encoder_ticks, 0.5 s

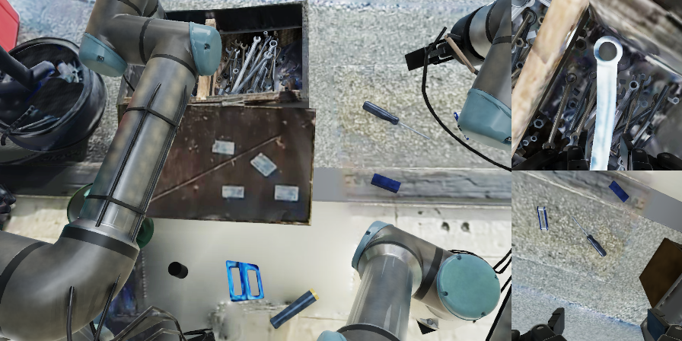R joints 46 -127 111 -95 -70 -41, 375 -364 417, 48 1 -88, 0 100 1, 88. L joints 60 -72 76 -102 -83 -41, 647 117 294, 17 4 -98, -19 98 1, 38. Camera 4 -7 1064, 38 1 -93, -28 -95 -13
2567,606,3308,969,1253,1585,88,2726,1228,2916,892,1100,1584,38

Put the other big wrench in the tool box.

2567,606,3308,969,1253,1585,88,2727,1224,2856,954,1100,1584,38
